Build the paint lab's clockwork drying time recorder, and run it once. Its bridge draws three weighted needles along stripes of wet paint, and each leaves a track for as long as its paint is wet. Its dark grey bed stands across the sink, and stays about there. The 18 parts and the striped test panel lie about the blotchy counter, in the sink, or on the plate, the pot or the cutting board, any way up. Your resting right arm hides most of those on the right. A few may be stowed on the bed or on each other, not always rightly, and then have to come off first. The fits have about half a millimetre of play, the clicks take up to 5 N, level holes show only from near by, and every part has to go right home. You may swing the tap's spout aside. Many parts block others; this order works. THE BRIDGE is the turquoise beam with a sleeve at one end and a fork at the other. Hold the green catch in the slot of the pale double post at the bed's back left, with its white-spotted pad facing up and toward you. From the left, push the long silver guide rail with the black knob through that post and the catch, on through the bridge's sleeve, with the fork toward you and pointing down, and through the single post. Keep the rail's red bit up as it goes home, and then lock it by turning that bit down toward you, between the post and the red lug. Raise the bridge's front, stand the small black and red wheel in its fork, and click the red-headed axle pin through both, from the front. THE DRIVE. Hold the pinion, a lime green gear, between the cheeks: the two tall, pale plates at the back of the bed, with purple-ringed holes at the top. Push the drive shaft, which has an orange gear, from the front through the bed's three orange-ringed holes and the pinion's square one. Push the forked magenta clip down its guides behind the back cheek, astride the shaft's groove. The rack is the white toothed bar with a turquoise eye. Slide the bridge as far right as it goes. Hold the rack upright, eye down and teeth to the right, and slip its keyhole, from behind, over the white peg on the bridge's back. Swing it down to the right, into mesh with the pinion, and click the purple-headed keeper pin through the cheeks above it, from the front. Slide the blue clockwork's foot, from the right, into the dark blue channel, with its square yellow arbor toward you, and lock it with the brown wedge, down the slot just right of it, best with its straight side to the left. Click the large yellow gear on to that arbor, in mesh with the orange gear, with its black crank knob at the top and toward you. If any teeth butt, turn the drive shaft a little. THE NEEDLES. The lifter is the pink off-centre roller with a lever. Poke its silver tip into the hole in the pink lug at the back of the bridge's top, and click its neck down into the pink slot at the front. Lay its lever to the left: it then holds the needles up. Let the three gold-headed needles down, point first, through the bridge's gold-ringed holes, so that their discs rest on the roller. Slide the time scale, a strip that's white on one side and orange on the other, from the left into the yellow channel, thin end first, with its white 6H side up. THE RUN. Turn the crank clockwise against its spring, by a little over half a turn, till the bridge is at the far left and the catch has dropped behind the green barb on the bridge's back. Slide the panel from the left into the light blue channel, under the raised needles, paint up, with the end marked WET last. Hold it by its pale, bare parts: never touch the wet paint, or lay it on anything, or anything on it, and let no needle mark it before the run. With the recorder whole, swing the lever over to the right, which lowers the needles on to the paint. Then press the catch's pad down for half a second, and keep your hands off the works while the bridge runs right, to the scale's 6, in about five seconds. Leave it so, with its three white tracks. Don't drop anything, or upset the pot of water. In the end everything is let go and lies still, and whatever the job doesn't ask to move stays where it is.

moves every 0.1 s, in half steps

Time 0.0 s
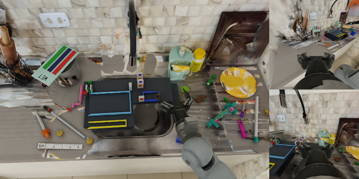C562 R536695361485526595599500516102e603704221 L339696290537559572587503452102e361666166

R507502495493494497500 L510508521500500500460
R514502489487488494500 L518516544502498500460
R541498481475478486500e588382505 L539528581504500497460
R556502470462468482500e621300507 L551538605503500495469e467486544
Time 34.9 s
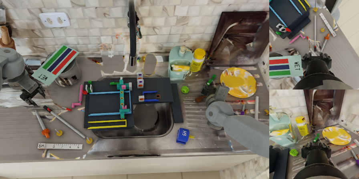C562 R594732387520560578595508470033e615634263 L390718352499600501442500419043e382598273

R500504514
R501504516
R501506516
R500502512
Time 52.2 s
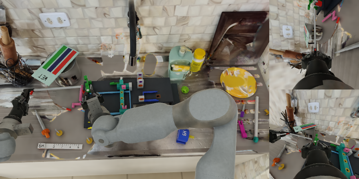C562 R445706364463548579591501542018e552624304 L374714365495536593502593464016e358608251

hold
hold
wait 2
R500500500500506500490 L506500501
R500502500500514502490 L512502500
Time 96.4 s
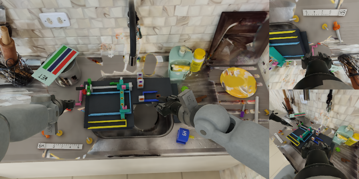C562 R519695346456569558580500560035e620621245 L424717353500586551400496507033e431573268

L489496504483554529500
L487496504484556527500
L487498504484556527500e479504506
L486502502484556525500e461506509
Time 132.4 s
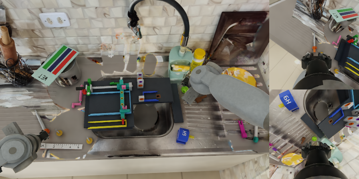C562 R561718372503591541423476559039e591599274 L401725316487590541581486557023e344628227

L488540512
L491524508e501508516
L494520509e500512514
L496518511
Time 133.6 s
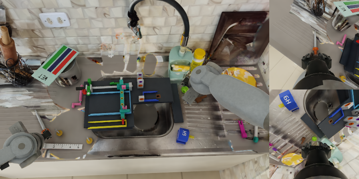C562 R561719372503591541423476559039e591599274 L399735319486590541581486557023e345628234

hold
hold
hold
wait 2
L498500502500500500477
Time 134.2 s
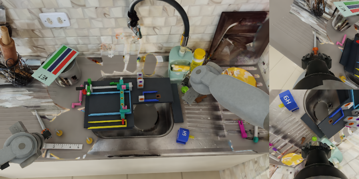C562 R561718372503591541423476559039e591599274 L399735320486590541581486557019e345628234

L500500502500500500477
L500500500498500500486
L500500500500500500486
L500500498500500500486
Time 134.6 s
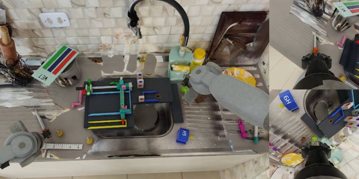C562 R561718372503591541423476559039e591599274 L399735320486590541581486557015e346628234

hold
hold
hold
hold
R501514504498500500514 L500488500
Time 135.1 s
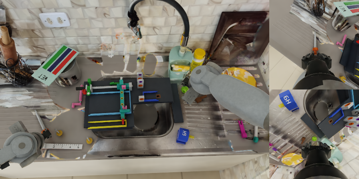C562 R561719372502591541423476559040e591600275 L399735320486590541581487557015e345628233

R504528510498500500514 L500476500
R505552515498498500510 L502446502
R506566521 L504422501502502500490
R507564519 L511396496507512495490e482572422
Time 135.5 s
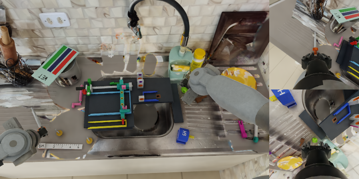C562 R562728375501592540423476558052e590604280 L399723319487591540582487556015e344632227

R505552519496500499500 L516384487508520490490e481612406
R503536516 L540392487510522488490
R498526514 L555402488512524488490
R495514509 L590432490510524490490
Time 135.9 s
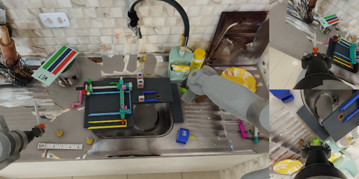C562 R563735378502592539423477559052e587609284 L408703315502589546588477541015e342645217

R496506503 L613456498510520490490
R494500501 L629472496509522492490
R494500501 L629476494507520493490
R494500501 L632482491503520493490
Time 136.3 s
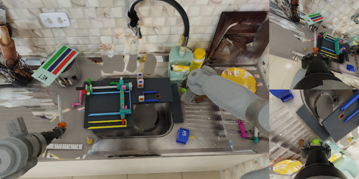C562 R563736378502592539423477559052e587609284 L432697314513585552591470527015e344636230

R494500501 L643480495503520491490e530554645
L662480496502520489490e548542666
L678482497504520487490e565526675
L654490499504516489490
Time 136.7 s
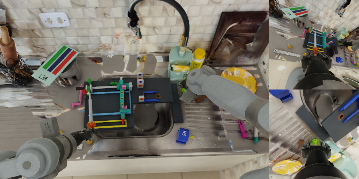C562 R562736378502592539422477559052e587609285 L462694313524583551592464514015e354640258

L629496506503510495490
L631502505503510495490
L631504505503508495490
L623514505502506498490
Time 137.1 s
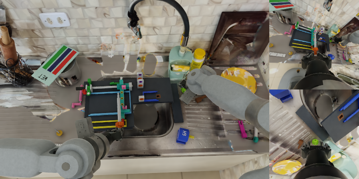C562 R562736378502592539422477559052e587609285 L489694314530580551592461507015e374639283

L617522506502506498490
L592546504
L574566503
L543578503
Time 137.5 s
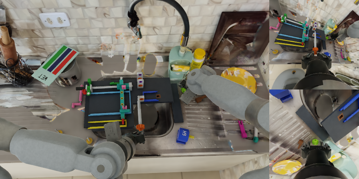C562 R562736378502592539422477559052e587609285 L507704314532580551591460505015e392641295

L525576504
L509558503
L504538501
L503516504
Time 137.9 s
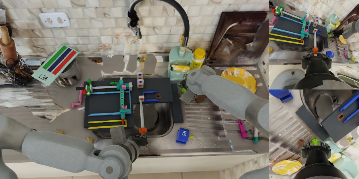C562 R562736378502592539422477559052e587609285 L509715314532580551592460505015e395646296

L500506502
hold
hold
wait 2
R500500500500500500460
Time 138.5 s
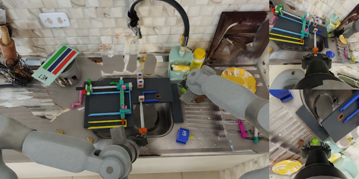C562 R562736378502592539422477559047e587609285 L509715314532580551592460505015e395646296

R500500500500500500460
R500500500500500500460
R502500500500500500464
R502500500500500500464
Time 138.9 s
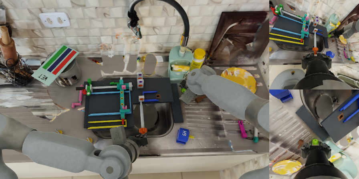C562 R562736378502592539422477559038e587609285 L509715314532580551592460505015e395646296

R500500500502500500464
hold
hold
hold
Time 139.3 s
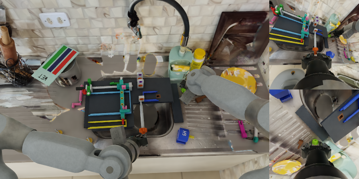C562 R562736378502592539422477559038e587609284 L509715314532580551591460505015e395646296

hold
R502486500
R502472500
R493444493500496500490
R485426484500494498490
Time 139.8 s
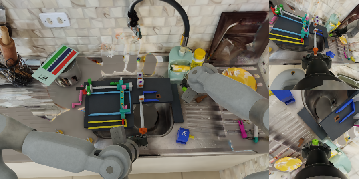C562 R561728377502592539421478557038e587604281 L509715314532580551591460505015e395646296

R463416464499486496490
R441416441499478494490
R426418438499474492490
R419420443499472492490
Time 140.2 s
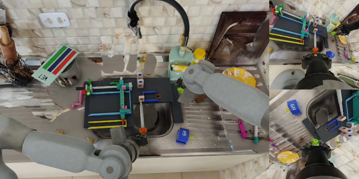C562 R550712366500593537413482546038e586593273 L509715314532580551591460505015e395646296

R406418460499470492490
R399418471499470492490
R391428493501468492490
R388438510500468490490
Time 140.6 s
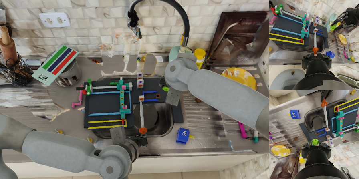C562 R530698361498593536404488526038e577584271 L509715314532580551591460505015e395647296

R390462534498468490490
R394480555500466490490
R411514571500470490490
R420534579499472492490
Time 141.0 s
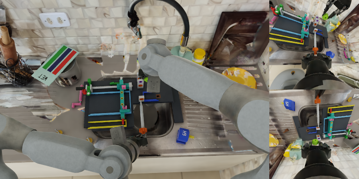C562 R511696372497594534400496502038e563585280 L509715314532580551591460505015e395647296

R446534562499480494490e464556563
R465522543500488498490e490548544
R479508520
R492502510
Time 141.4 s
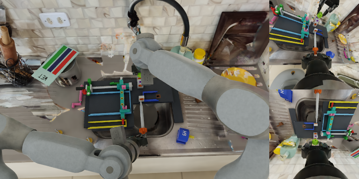C562 R506700379496594533400498495038e559593288 L509715314532580551591460505015e395647296

R494498503
R494500501
R494500499
R494500499
hold
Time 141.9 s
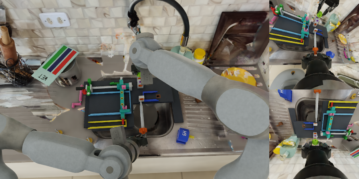C562 R505700379496594533400497494038e558593288 L509715314532580551591460505015e395647296

hold
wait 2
R500500500500502498490
R500502502497502496490
hold
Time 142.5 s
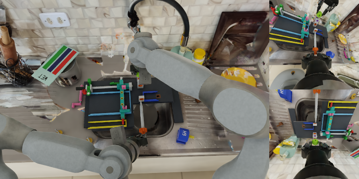C562 R505700379497595532400498495038e557593289 L509715314532580551591460505015e395647296

Re505510505
Re507508505
hold
hold
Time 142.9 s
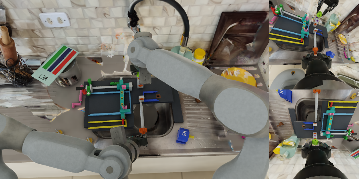C562 R505700379497595532400498495038e558594289 L509715314532580551591460505015e395647296

R500502500
R500504500
R498508500
R498508500e516520509
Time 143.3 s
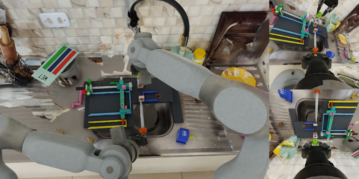C562 R505701379498595532400499495038e558595290 L509715314532580551591460505015e395647296

R498510500e520524511
R498512498
R500514498
R500516500
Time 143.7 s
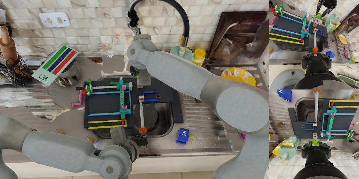C562 R505703379498595532400499495038e560597291 L509715314532580551591460505015e395647296

R500516500
R500500500
hold
R500500500
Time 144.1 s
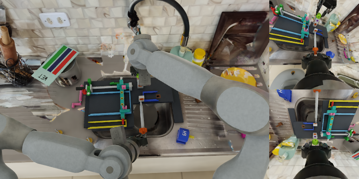C562 R505703379497595532400499495038e560597291 L509715314532580551591460505015e395647296

hold
R502494500
R502486500
R502480500
R500476502
R500484502e510504500
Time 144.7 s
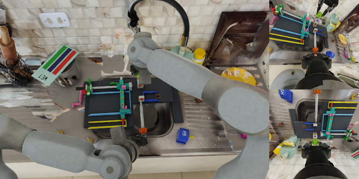C562 R505700379498595532400499495038e561596290 L509715314532580551591460505015e395647296

R501492504e511508502
hold
hold
hold
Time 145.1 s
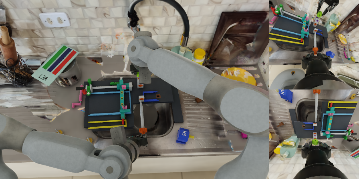C562 R505699379497595532400499495038e562597291 L509715314532580551591460505015e395647296

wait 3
R500502500
R500506500
R500508500
R500508498
R500508498
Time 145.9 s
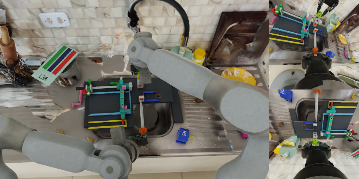C562 R505700379497595532400499495038e562598291 L509715314532580551591460505015e395647296

R500510498498500498490e508518509
R500514498e508522511
R496514499
R498514500
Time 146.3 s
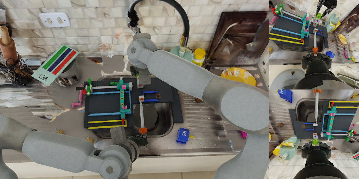C562 R505703379498595531400500495038e563601292 L509715314532580551591460505015e395647296

R498514500
R500514498
R500514498
R500518500
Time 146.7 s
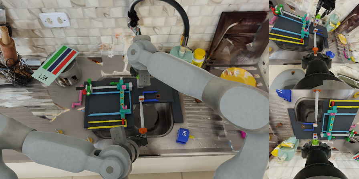C562 R505705379498595531400499495038e563602293 L509715314532580551591460505015e395647296

R500518500e507516507
R502516500e509516506
R500514498
R500512498
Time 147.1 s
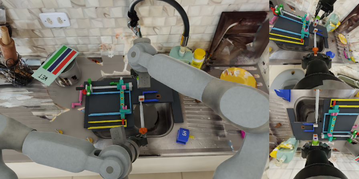C562 R505708379498595531400500495038e564605294 L509715314532580551591460505015e395647296

R498514498
R498516498
R500516500
R500516500
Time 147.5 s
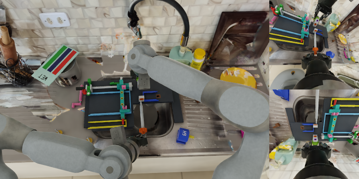C562 R505710379498595531400499495038e564606295 L509715314532580551591460505015e395647296

R500518500
R500516500
R500516500
R500516500
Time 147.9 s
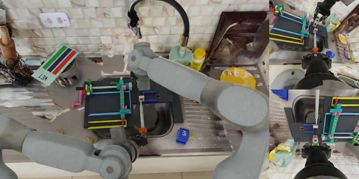C562 R505713379498595531400499495038e564607296 L509715314532580551591460505015e395647296

R500516500e507514505
R500514500e507516505
R498514498
R500510500
